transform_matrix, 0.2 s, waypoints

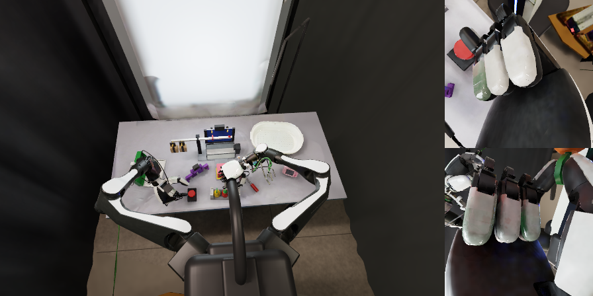R 258 -42 114, -71 1 -70, 4 -100 -6, 3, tips 33 82 69, 37 56 73, 25 72 2, 41 69 -11, 56 66 -23. L 257 195 128, 29 -86 -42, -62 16 -77, 43, tips 28 -108 75, 31 -43 82, 11 -76 7, 25 -76 -5, 40 -76 -18. Camera -139 41 1219, 50 -3 -87, -5 -100 1
right matrix: 0.701 0.041 -0.712 0.258 0.071 -0.997 0.013 -0.042 -0.709 -0.060 -0.702 0.114; gripper: 0.003; thumb: 0.033 0.082 0.069; index: 0.037 0.056 0.073; middle: 0.025 0.072 0.002; ring: 0.041 0.069 -0.011; little: 0.056 0.066 -0.023
left matrix: -0.731 -0.619 0.287 0.257 -0.478 0.165 -0.863 0.195 0.486 -0.768 -0.417 0.128; gripper: 0.043; thumb: 0.028 -0.108 0.075; index: 0.031 -0.043 0.082; middle: 0.011 -0.076 0.007; ring: 0.025 -0.076 -0.005; little: 0.040 -0.076 -0.018

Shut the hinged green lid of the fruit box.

right matrix: 0.647 -0.026 -0.762 0.257 -0.020 -1.000 0.016 -0.048 -0.762 0.005 -0.648 0.091; gripper: 0.000
left matrix: -0.924 -0.278 0.263 0.264 -0.379 0.568 -0.731 0.323 0.054 -0.775 -0.630 0.101; gripper: 0.028; thumb: 0.029 -0.103 0.074; index: 0.031 -0.046 0.081
